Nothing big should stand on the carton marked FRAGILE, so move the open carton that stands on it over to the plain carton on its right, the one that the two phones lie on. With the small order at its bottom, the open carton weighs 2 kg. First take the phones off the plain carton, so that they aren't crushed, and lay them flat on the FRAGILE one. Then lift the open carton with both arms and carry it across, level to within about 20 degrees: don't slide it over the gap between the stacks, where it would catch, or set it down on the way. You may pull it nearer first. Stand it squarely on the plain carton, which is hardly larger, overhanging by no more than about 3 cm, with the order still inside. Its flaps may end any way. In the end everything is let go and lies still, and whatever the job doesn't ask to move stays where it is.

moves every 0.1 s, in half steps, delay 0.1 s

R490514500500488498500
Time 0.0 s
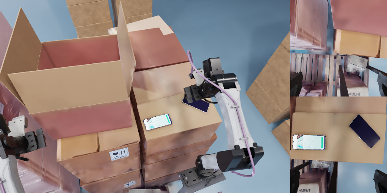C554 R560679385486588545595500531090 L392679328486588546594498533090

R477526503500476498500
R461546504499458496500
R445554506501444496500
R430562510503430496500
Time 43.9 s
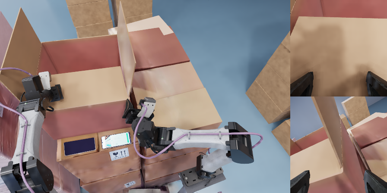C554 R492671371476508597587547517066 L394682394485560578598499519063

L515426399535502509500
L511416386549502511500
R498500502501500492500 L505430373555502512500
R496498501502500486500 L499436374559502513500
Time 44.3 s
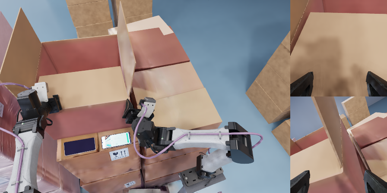C554 R492671371477508597587547517066 L397675376483549585598499520063

R492496501504498476500 L479446386556502515500
R490492500505498468500 L460450393554504514500
R488492502508498463500 L435460421546506515500
R486496502509498457500 L427472445536508516500
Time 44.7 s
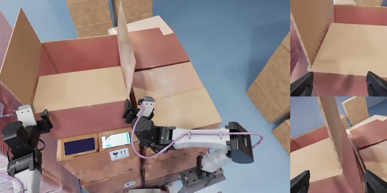C554 R492670371477508597590540518066 L391670354477526594597497525063

R486502502508500459500 L445480474526514514500
R486504502505500464500 L462488484518516513500
R490504500504500474500 L488492496513516510500
R492504501503500482500 L504498501507514509500
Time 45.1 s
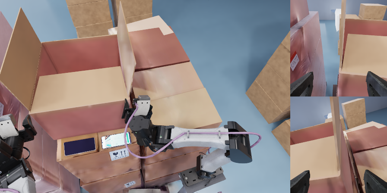C554 R491669371478509597595525520066 L378667348475513596597497526063

R492504501502500488500 L512500502505512507500
R492504499501500492500 L508506501501508504500
R492504499501500494500 L504510499501506504500
R492504499 L502512498
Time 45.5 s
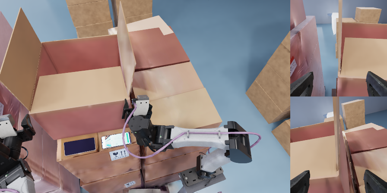C554 R491669371478509597596521520066 L379666348479510597598498522063

R492504499 L502512498
R492504499 L500512498
R492504501 L500514498
R492504499 L500514498
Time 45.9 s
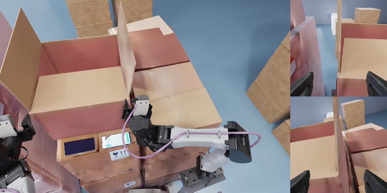C554 R491669371478509597596520520066 L379665349479509597598499521063

R494502499 L500514498
R494498499 L500514498
R494498499 L500514498
R496498499 L500514498
R496498499 L500514498
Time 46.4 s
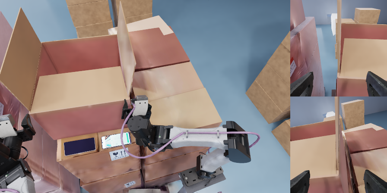C554 R490670371478509597596519520066 L379665349479509597598499521063

R496500497 L500512498
R496500497 L500506498
R496500499
R496500499
